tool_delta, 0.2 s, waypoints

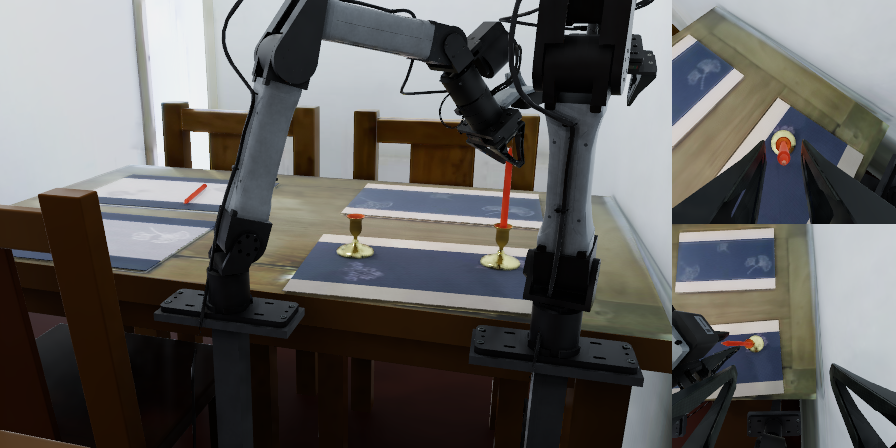R 405 99 998, 13 87 48, 96 1 -27, 98. L 301 212 1066, 58 77 26, 41 -1 -91, 38. Camera 409, 0 30 95, 100 -1 0

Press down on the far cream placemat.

R500500500 L491479467504500497501
